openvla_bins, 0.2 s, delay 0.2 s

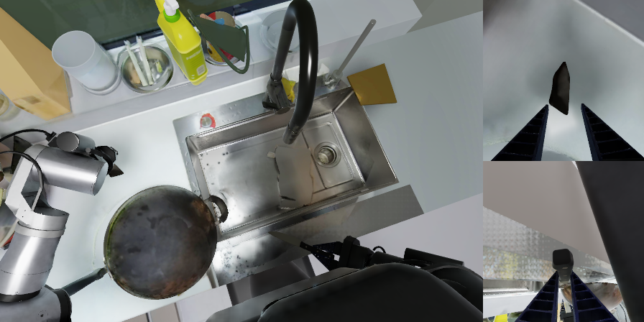R 218 263 690, -60 1 80, -37 88 -29, 17. L -405 13 698, -32 -4 95, 62 -77 17, 47. Camera 937, 0 -22 -97

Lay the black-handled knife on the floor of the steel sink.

143 118 118 129 125 123 0 146 121 120 137 124 147 118
